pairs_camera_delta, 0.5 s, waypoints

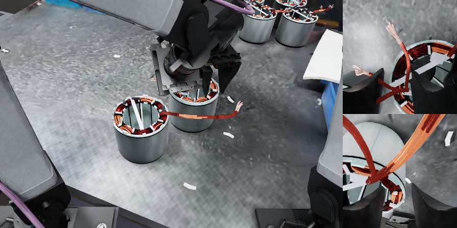R 96 -61 585, -9 67 74, 95 -17 27, 38. L 3 -57 570, -18 2 98, 97 -18 18, 37. Camera 456, 2 -70 -71

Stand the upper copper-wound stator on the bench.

R: position x=+53 y=-52 z=+53 rotation rx=+3.1 ry=+11.9 rz=+3.0 grip=-1 | L: position x=-6 y=-48 z=+49 rotation rx=+0.0 ry=+0.5 rz=+3.5 grip=-1
